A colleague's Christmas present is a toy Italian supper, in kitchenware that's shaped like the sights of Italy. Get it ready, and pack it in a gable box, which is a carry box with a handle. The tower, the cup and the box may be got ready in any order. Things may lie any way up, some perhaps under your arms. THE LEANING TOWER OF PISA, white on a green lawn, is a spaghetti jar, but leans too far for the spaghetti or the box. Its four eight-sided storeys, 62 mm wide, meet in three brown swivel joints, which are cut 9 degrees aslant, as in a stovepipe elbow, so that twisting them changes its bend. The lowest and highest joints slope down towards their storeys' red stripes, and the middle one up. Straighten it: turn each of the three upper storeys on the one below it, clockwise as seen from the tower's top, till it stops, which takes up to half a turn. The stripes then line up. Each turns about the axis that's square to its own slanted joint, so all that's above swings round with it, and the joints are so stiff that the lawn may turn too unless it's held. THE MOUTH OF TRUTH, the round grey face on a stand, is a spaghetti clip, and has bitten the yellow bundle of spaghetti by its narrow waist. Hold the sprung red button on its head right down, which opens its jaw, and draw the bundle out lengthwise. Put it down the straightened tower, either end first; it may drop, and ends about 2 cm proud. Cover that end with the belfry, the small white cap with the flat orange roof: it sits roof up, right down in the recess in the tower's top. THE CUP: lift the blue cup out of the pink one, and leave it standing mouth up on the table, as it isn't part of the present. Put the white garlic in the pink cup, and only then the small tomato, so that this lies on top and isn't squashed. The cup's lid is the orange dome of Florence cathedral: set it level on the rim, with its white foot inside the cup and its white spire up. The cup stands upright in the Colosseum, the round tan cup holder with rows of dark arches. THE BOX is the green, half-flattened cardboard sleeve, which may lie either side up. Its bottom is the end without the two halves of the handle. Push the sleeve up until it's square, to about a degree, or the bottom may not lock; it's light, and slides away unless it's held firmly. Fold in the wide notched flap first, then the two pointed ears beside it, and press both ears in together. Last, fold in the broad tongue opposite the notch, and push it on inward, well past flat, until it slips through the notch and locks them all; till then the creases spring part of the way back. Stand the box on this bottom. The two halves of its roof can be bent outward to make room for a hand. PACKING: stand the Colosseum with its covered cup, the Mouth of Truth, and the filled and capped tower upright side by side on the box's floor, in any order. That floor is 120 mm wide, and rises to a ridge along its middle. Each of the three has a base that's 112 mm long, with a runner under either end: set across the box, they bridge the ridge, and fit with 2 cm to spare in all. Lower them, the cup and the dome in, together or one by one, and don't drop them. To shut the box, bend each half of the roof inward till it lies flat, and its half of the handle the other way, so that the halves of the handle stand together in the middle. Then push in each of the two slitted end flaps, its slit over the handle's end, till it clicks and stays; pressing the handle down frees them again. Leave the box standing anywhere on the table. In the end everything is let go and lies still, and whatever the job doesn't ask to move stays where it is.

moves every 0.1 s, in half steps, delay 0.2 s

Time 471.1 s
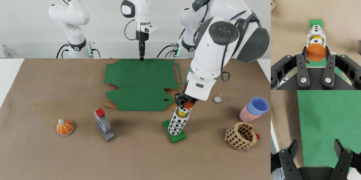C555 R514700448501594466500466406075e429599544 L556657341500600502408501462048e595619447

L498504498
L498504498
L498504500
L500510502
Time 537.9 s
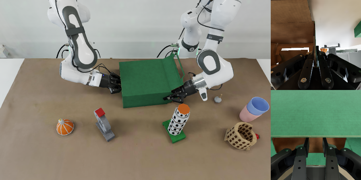C555 R492705398586550512514501401031e409590473 L543706380417555487513497401004e610592478

R416500505 L509532518496500492496
R412494506 L509532518496500492496
R394476506500494502500 L509532518496500492495
R378462503500494502500 L509532518496500492495
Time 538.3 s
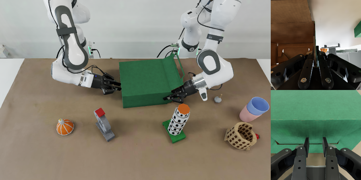C555 R482703395586549512513501401031e407590475 L543706380417555487513497401004e610592478

R368450503 L509532518496500492496
R368444501 L509532518496500492495
R396456504 L509532518496500492495
R424470505504498506500 L509532518496500492495
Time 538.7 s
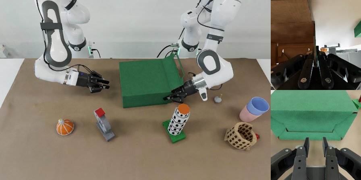C555 R464694393587548513515499401031e403588479 L543706380417555487513497401004e610592478

R458492506504498506500 L509532518496500492495
R480506509504498506500 L509532518496500492495
R490516510506496506500 L509532518496500492495
R490518510506496506500 L509532518496500492495
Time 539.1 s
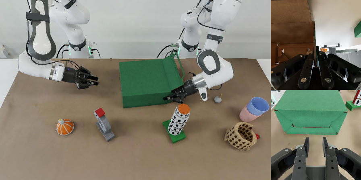C555 R456688393587548511514498401031e401586483 L543706380417555487513497401004e610592478

R490518510506496506500 L509532518496500492495
R492518508506498506500 L509532518496500492496
R492514506504498504500 L509532518496500492496
R494512502 L509532518496500492496
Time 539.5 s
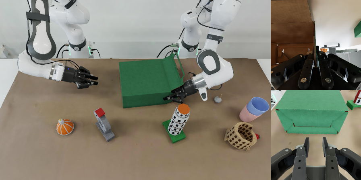C555 R455689394586549513515499401031e401586484 L543706380417555487513497401004e610592478

R496510500 L509532518496500492495
R498508498 L509532518496500492496
R498508496 L509532518496500492496
R498506496 L509532518496500492495
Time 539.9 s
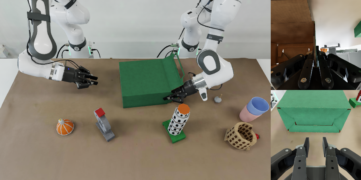C555 R455690394585550514516500401031e401586483 L543706380417555487513497401004e610592478

R500504496 L509532518496500492496
R500502496 L509532518496500492495
L509532518496500492495
R502498496 L509532518496500492496
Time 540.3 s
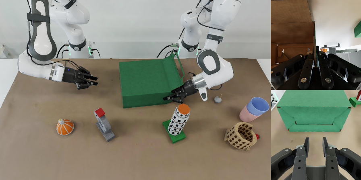C555 R454691394586550514515501401031e401587483 L543706380417555487513497401004e609592478

R502498496 L509532518496500492496
R502498496 L505520518498500490495
L503508518498500488495
L495474518501500482495
L487438518503500476495
L477406523504500462496
L471382527504500452495
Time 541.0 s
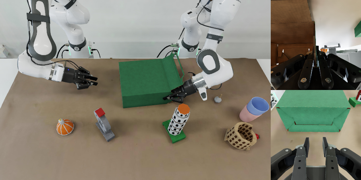C555 R454690394586550514515501401031e401587483 L542704381419557488513497401004e607591481

L467374531504498446496
L467378535502498442495
L471390537502498442496
L473402537504498444496
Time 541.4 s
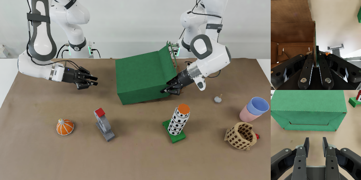C555 R454690394585550514516501401031e401587483 L537689384435575492510498401004e598587494

L475414535506498444495
L477422531506498446496
R502484508500502500474 L475426529506498446495
R505468516500502500473 L475428527504498446495
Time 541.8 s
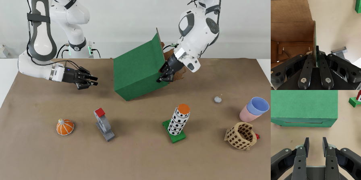C555 R455690394585550514516501401031e401587483 L531677390459591494509498400004e591586505

R512424541500504502475 L475434527504498446495
R517378565500508502491 L475440523504498446495
R522338591502512504500 L473450521506498446496
R524320613502514506500 L467460515508498450496
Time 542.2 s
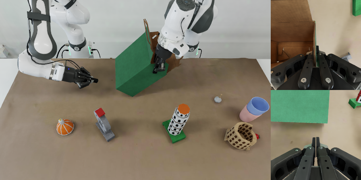C555 R456685395586550514516500401004e401586489 L527668396488599496508497400004e589586505

R525318627500514508500 L464468511510498454495
R523328635500516508496 L458474506512498456495
R524342641502516508514 L452486508514498459495
R524352643502516508500 L448498508516496459495
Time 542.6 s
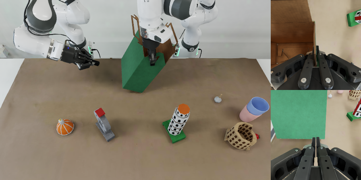C555 R460658406585551510511500401005e404585513 L525662402520598496506495400004e590589493

R528374655502514508500 L448510508514496457495
R531394667502514508490 L450516510512496454496
R537426684502514506486 L458520506510496462495
R540450694502516506487 L466520503507496472495
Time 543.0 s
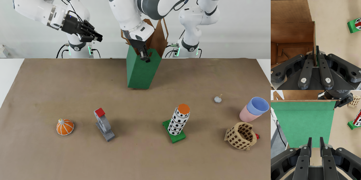C555 R466635423584554505506500400018e406592540 L519663406544590502505499400004e586597474

R547444682502518504500e481652681 L482518493505494484496e443542476
R553428664500518502500e478644649 L497514486502494492495e468520493
R500500500500500500500 L500500500500500500495
R500500500500500500496
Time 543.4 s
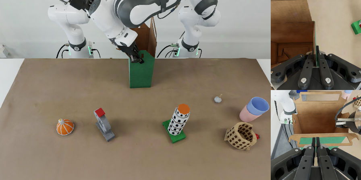C555 R473624447581559501501500400004e406605560 L514667409554584504505502400004e576606466

R489520470504498498514 L498500506
R489520476506498498500 L500500504
R490510488 L500500504
R492500496500500498491 L500500504e510500494
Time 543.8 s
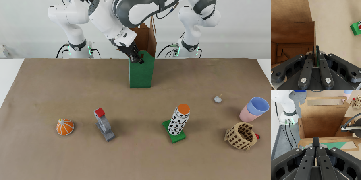C555 R474624447580560500500500400014e405609565 L514667408555584504506501400004e575606467

R492494502498500498486 Le510500494
R492492504498500498487
R492494504
R492496504
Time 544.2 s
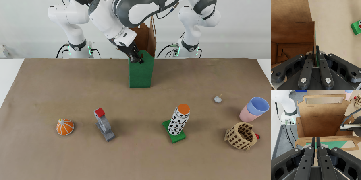C555 R474625446580560501501500400005e405607563 L513667409554584504505501400004e575606466

R496500506
R498502508
R500502508
R500502508
